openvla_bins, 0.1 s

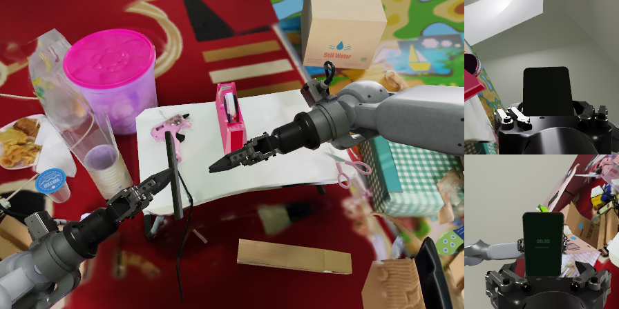R -35 26 604, -92 38 -10, -6 11 99, 96. L -104 32 597, 79 -59 13, 8 -11 -99, 79. Camera 689, 0 -59 -81

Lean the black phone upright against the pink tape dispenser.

127 128 128 128 128 128 255 128 128 128 128 128 128 98
